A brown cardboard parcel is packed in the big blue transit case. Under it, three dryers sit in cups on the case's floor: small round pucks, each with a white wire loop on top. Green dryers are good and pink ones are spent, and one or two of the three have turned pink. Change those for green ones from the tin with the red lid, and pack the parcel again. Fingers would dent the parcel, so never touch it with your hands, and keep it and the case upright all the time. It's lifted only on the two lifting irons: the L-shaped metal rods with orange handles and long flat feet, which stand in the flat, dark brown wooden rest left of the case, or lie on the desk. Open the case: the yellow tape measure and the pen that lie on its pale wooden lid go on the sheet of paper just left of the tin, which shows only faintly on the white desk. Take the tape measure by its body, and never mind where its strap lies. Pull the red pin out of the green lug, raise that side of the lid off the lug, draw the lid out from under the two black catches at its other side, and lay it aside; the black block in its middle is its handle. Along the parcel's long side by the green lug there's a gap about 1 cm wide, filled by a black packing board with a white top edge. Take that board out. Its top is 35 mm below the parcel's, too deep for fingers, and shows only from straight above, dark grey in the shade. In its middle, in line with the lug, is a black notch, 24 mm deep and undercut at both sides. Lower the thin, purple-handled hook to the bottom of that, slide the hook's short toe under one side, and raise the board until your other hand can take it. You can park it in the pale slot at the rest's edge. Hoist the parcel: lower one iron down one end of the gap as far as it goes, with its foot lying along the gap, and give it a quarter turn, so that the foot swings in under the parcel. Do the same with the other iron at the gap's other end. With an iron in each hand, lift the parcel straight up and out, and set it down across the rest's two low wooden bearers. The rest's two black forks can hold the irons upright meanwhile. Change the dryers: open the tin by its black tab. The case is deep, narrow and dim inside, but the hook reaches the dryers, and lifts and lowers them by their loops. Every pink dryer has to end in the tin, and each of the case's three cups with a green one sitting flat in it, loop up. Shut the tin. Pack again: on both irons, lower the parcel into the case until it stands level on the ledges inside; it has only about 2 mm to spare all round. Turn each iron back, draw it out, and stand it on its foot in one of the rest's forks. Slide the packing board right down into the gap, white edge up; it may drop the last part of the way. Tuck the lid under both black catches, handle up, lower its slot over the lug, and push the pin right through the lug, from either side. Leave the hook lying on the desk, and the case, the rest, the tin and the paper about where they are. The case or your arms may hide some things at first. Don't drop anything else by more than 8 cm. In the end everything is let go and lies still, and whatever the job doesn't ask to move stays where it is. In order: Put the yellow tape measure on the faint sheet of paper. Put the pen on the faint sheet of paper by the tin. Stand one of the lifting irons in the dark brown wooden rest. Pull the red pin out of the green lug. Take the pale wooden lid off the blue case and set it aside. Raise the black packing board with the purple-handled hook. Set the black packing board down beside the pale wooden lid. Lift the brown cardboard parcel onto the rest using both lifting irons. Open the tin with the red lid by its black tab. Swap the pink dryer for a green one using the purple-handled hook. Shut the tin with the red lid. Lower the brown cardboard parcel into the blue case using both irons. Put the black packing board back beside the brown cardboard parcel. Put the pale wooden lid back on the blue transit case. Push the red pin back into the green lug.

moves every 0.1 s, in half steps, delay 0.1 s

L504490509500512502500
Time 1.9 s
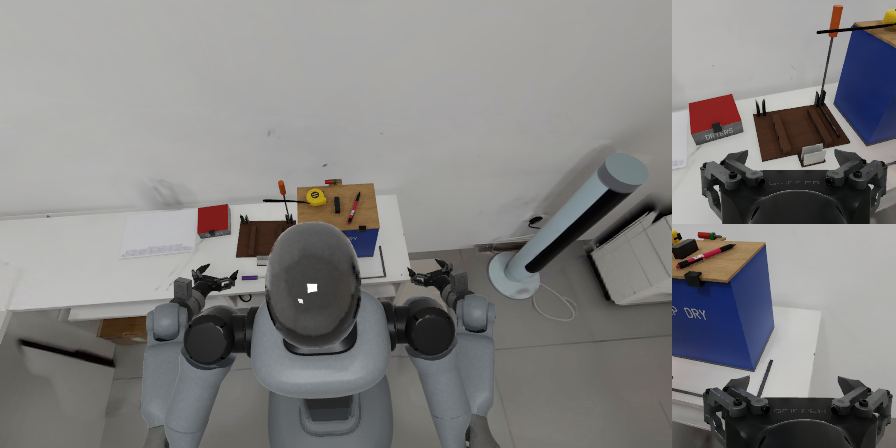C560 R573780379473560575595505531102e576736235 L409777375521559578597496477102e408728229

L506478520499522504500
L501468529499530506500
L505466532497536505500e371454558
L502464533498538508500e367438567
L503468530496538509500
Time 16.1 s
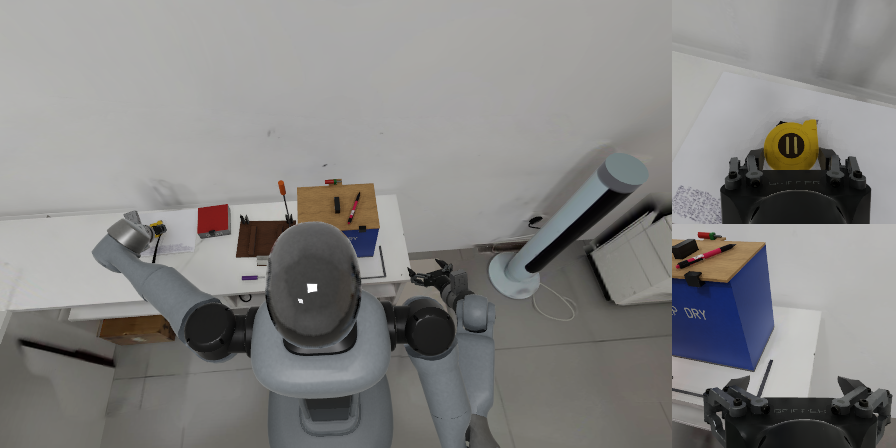C560 R573780379473560575595505531102e576736235 L315826434477582552592500539062e371693351

L503500503
hold
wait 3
L502500500500500500519
L500500500500500500519
L500500500500500500517
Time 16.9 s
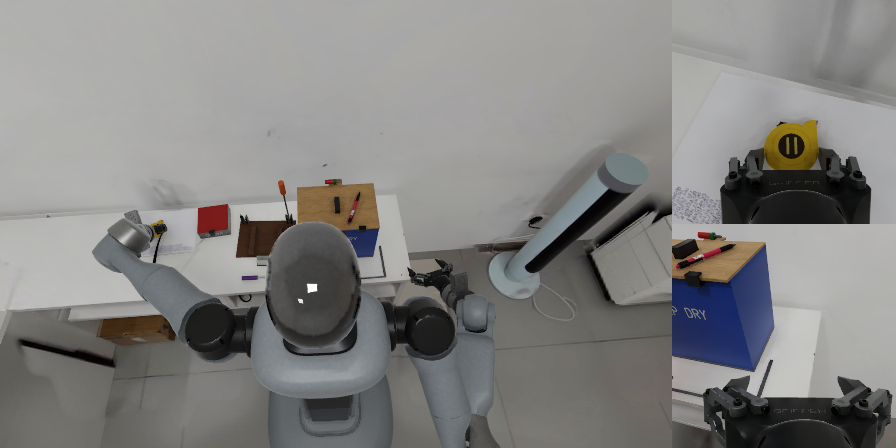C560 R573780379473560575595505531102e576736235 L315826435478582552592500539074e371693351

L500500498500500500506
hold
hold
L501502496
hold
hold
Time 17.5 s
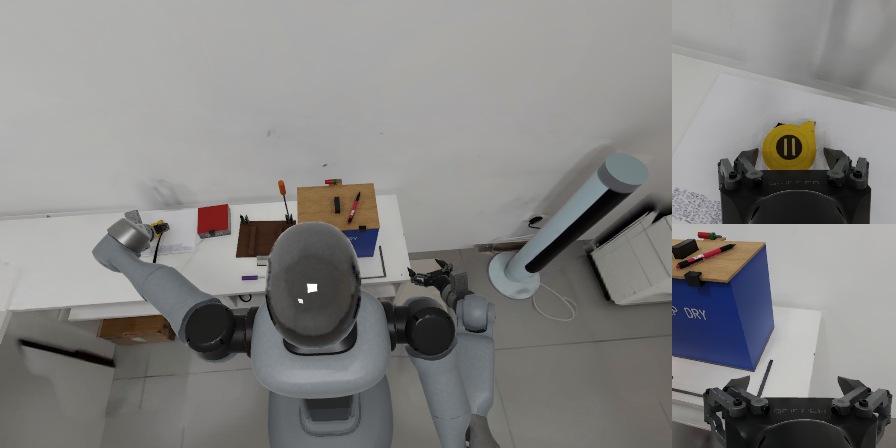C560 R573780379473560575595505531102e576736235 L316826435478582552592500539079e371693351

L497502497
L497502497
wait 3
L502482492
L505464487
L510448482
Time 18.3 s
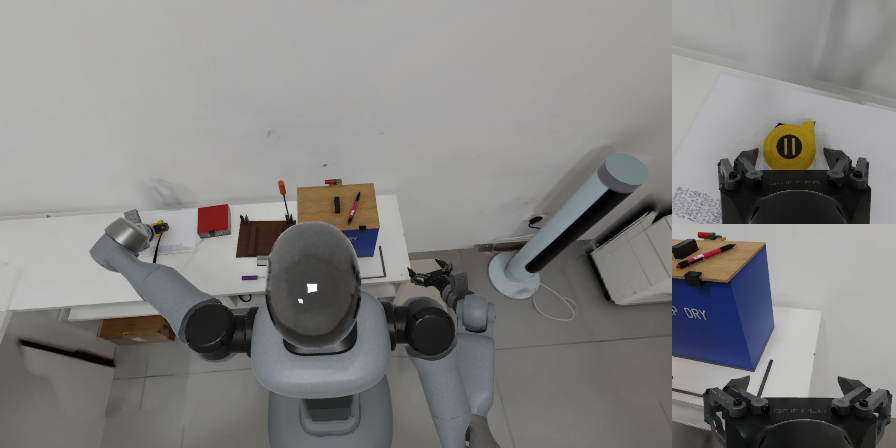C560 R573780379473560575595505531102e576736235 L315822434477582553592500539079e369688349

L518444476499502496500
L555442484501508488500
L585444489502510484500
L592456495503510486500
L579468494502510490500
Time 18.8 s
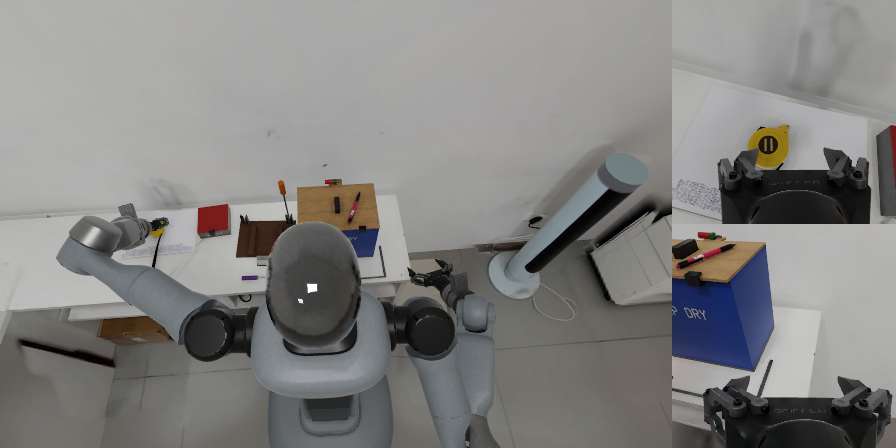C560 R573780379473560575595505531102e576736235 L329806432487582555594493533079e365673340

L572472490502508490500
L545482494501504494500
L546484495501506496496
L557476495501508494500
L570470498504508493500
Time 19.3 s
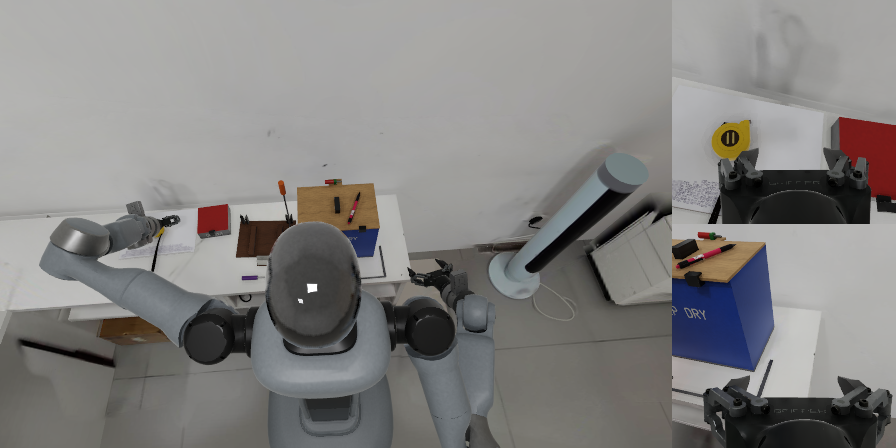C560 R573780379473560575595505531102e576736235 L343800432495582557595487527077e363666335

L545484494501504496500
L547486491501504496500
L558478491503506497500
L573472495505510495500
L549484493503506497500
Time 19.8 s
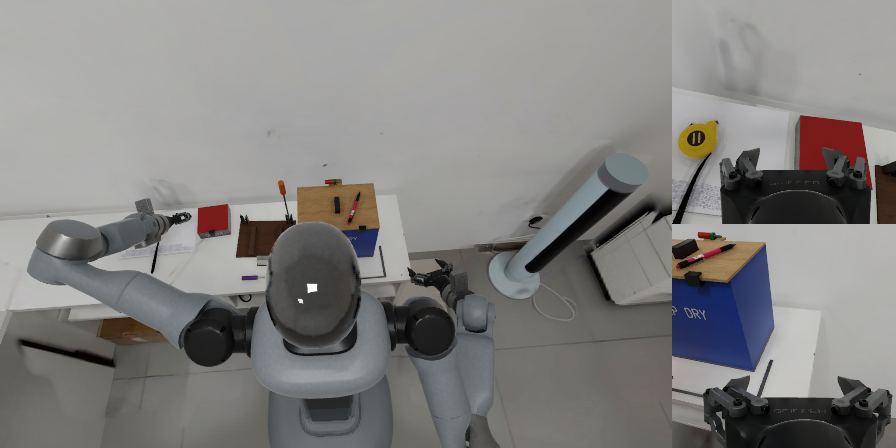C560 R573780379473560575595505531102e576736235 L357793431502580560596483521076e363661330

L547486491502504499493
L558480491504506499493
L574476491505510497495
L549486493502506499500
L547484491502506499500
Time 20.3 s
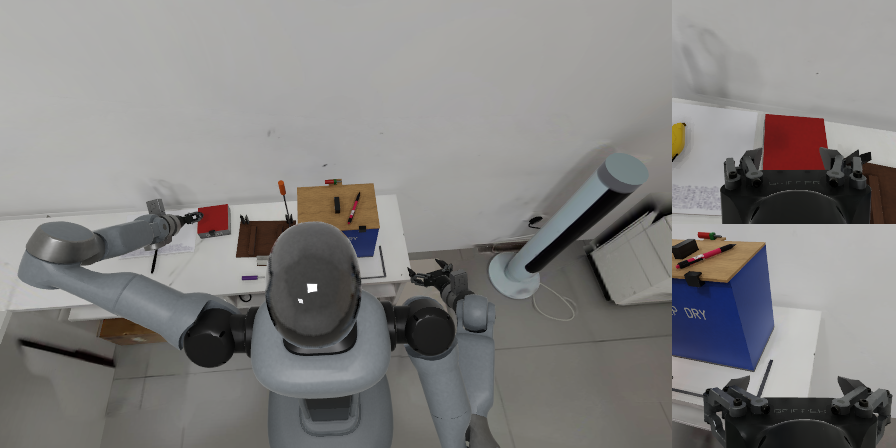C560 R573780379473560575595505531102e576736235 L370788430506578563597481515070e363657327

L558480489506508501500e498488483
L572476490508510502500
L552486490504506499500
L550488487504506501492
L558480489507506504492
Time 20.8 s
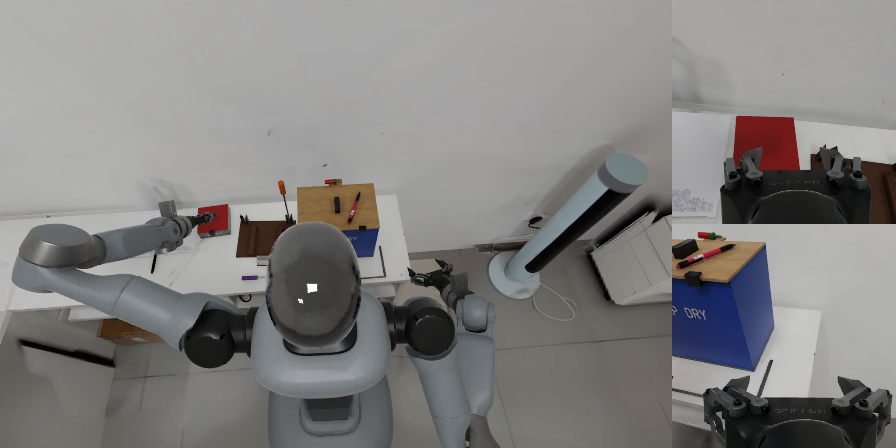C560 R573780379473560575595505531102e576736235 L383783428508574567598482509068e363654324

L575478485508508502494
L550488487504506501500
L550488487503506503500
L558480489509508506500
L577476485509510504500
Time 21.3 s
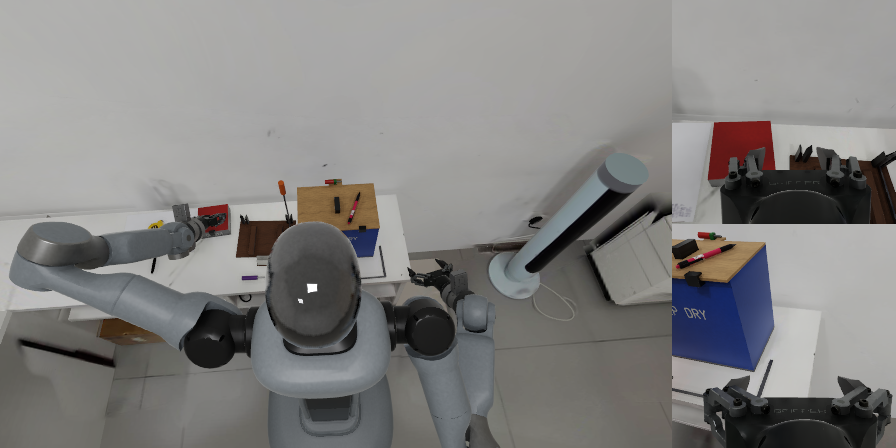C560 R573780379473560575595505531102e576736235 L397778426510570571599485502063e365651325

L552486488506506501500
L554484490506506501493
L560482491507506506493
L578476490509508506495
L554486490505506503500
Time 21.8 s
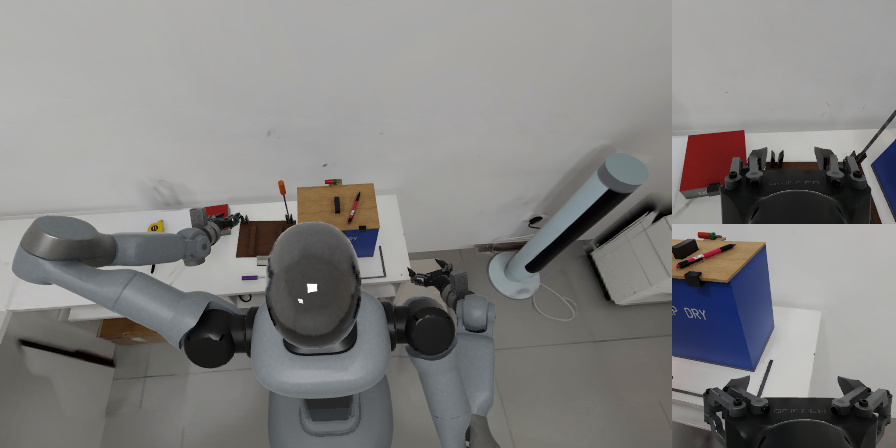C560 R573780379473560575595505531102e576736235 L411773425510565576599489496057e367649328

L554486490504506501500
L559478493507504504500
L576474491509508506500e522494538
L554486490505506503500
L551486494506504501493
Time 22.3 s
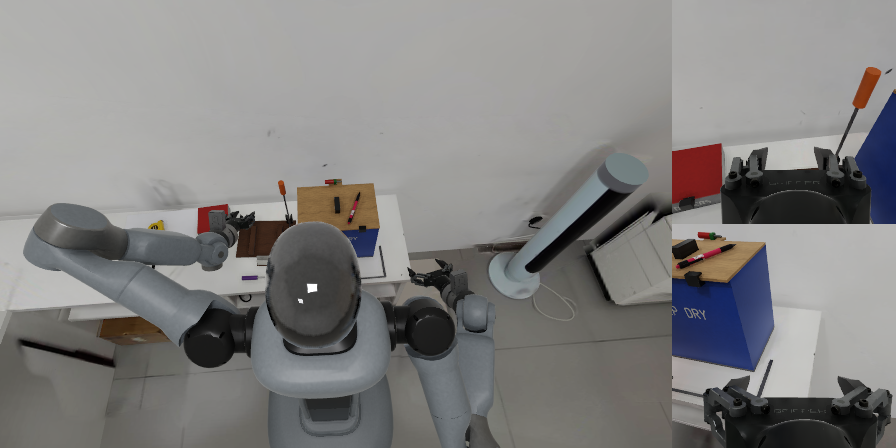C560 R573780379473560575595505531102e576736235 L425768423512561579599493491057e371648335

L558480497507504504493
L577474496507508504495
L550484495503506503500e501514515
L550484495503504503500e497520512
L558478499505502503500
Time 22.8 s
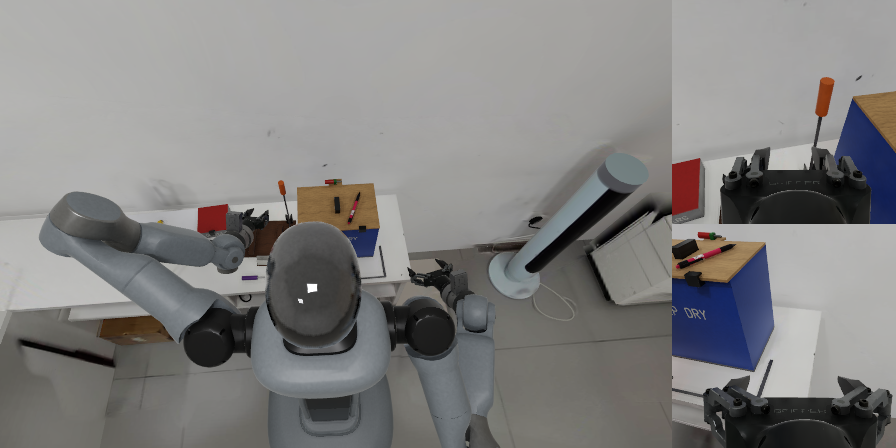C560 R573780379473560575595505531102e576736235 L437764423511557582599498488051e375649342

L579472498505506503500
L550482497
L550482497504504501493e506518520
L558480499505504503493e513522532
L572474499505506503495
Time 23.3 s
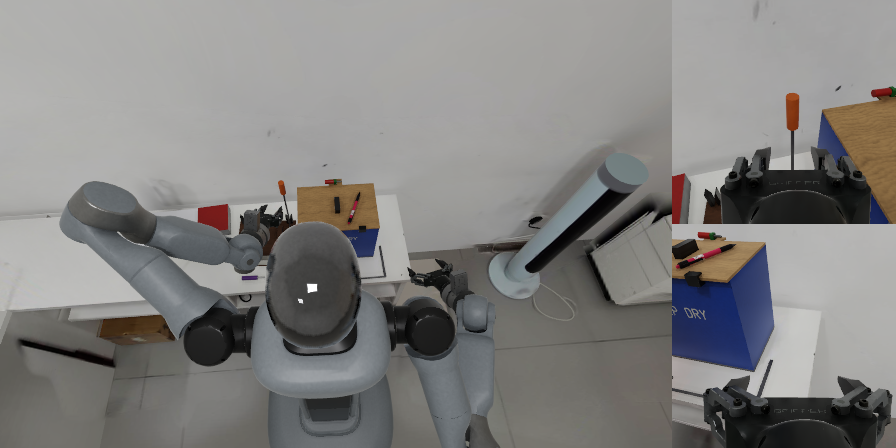C560 R573780379473560575595505531102e576736235 L452758423512553584599501485046e380651351

L549484499
L549484499502504500500
L557482501503502503500e529516536
L573474503505504503500e535518541
L547484501
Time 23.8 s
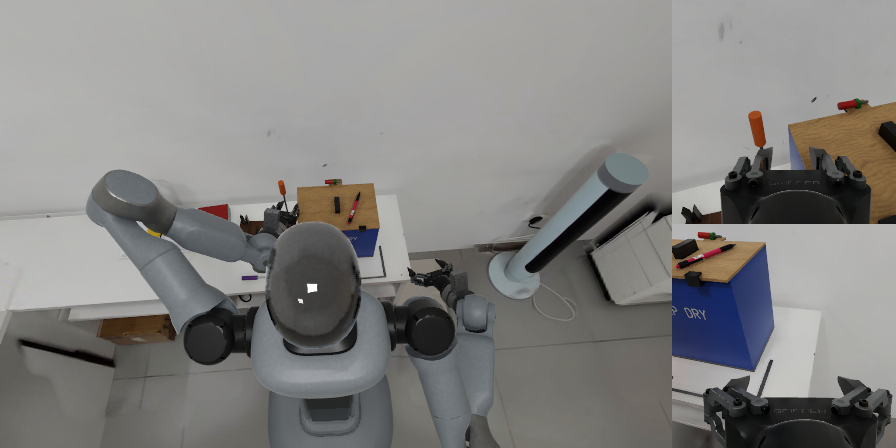C560 R573780379473560575595505531102e576736235 L467753423513551585598505482045e389652360

L549484503500504502493
L559486504499502504493
L575478505501504502494
L547486503e526508521
L547488503498504501500e524506518
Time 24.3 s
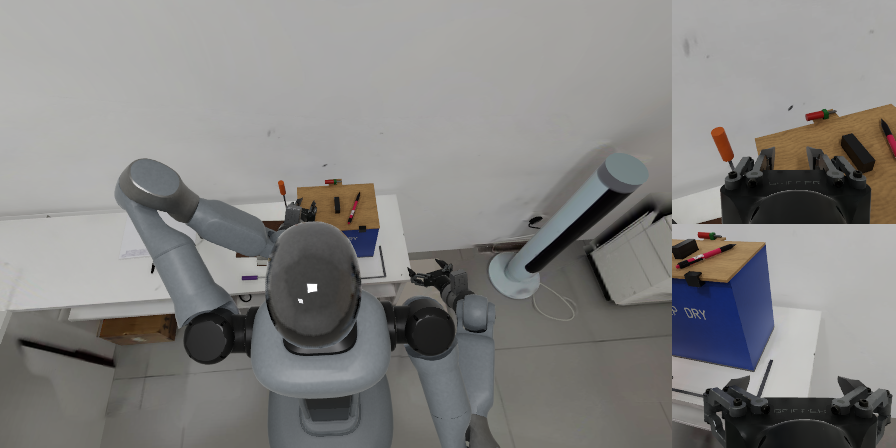C560 R573780379473560575595505531102e576736235 L481749424515551585598507479038e400652368

L559492502495504503500
L577486506496504501500
L549492503
L547496503494502501500
L560506500487504503500
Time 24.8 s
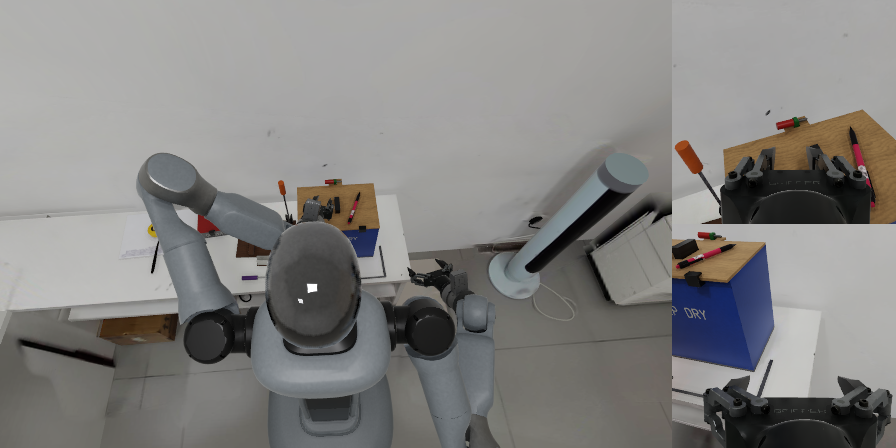C560 R573780379473560575595505531102e576736235 L494748424515557581597507477038e409653372

L578502502485506501500
L549500503492502500500
L540506503490502500500
L542518498484502500500
L545512500484502498500
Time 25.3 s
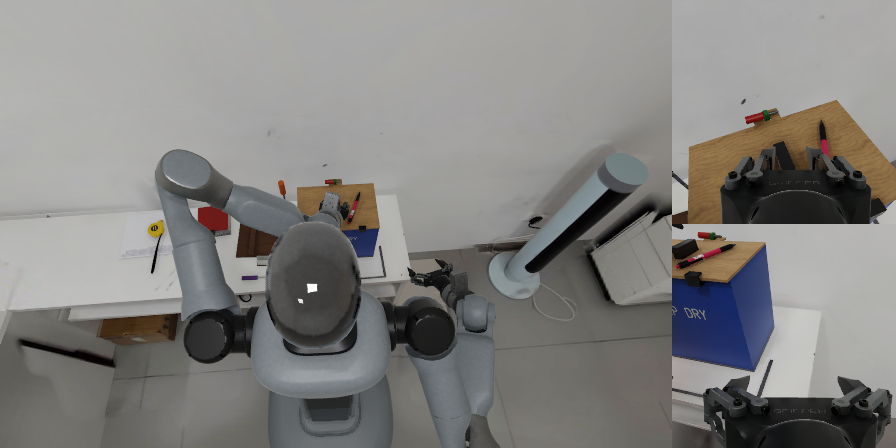C560 R573780379473560575595505531102e576736235 L508751423517567572596505473038e416655376

L537510500486500499500
L528506503490500498500
L522508501492502498500e500530510
L517510498492502500500e495534511
L512508501494500501500
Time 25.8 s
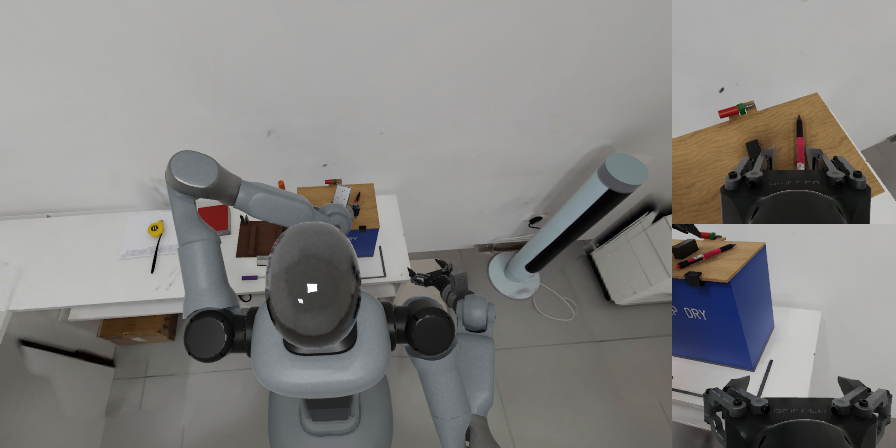C560 R573780379473560575595505531102e576736235 L515754422519574565596502471038e418659378

L510504502494498499500
L509506498
L511506498496500501500e496530507
L513506497494502501500e494534509
L510504502
